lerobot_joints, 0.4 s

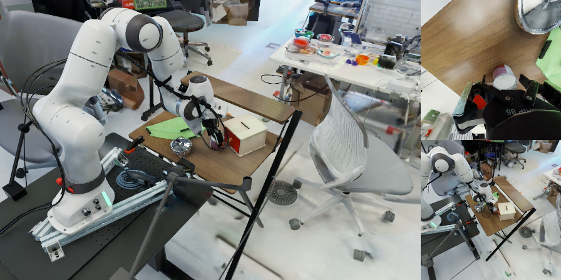R joints 0 37 -9 -127 -2 176 18, 576 -95 42, 19 -10 -98, 41 91 -2, 90. Camera -321 -773 975, 61 48 -64, 62 -79 0
{"j1.pos": 0.3, "j2.pos": 36.9, "j3.pos": -8.6, "j4.pos": -126.9, "j5.pos": -1.6, "j6.pos": 175.9, "j7.pos": 18.5, "grip.pos": 99}

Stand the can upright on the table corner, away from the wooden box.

{"j1.pos": -1.6, "j2.pos": 40.2, "j3.pos": -6.8, "j4.pos": -124.0, "j5.pos": -1.1, "j6.pos": 177.1, "j7.pos": 18.0, "grip.pos": 100}
